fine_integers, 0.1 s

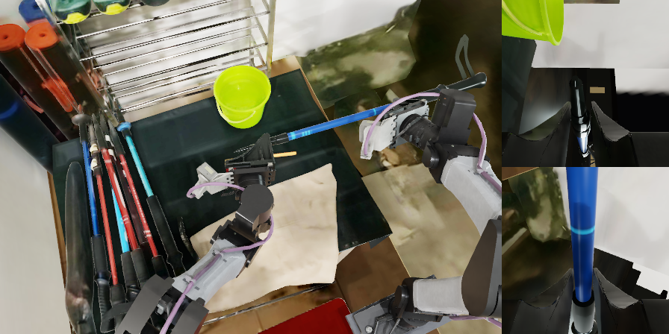R 397 -480 150, 85 5 -52, 52 -5 85, 19. L 427 -163 155, 96 -29 -3, 3 -2 100, 20. Camera 68 17 886, 39 -16 -91, -39 -92 0
39697,-48048,14966,16337,15965,9683,1913,42699,-16329,15486,13661,10014,9807,1983

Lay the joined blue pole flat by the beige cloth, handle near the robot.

39742,-47946,14981,16251,16057,9707,0,42963,-17269,15354,13492,10051,9846,0
